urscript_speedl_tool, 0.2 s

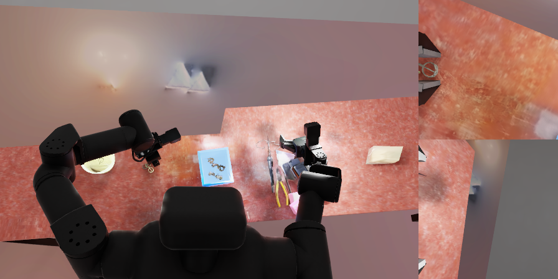R 339 1120 455, -18 57 80, 97 -2 23, 107. L -209 1245 381, 0 100 1, 47 1 -88, 31. Camera 1259, 1 94 35, 100 -1 0

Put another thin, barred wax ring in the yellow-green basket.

speedl(in_tool([0.000, 0.000, 0.000, 0.00, 0.00, 0.00]), a=5) # right
rq_move(0) # right
speedl(in_tool([-0.001, 0.003, 0.015, 0.00, 0.00, 0.00]), a=5) # left
rq_move(179) # left
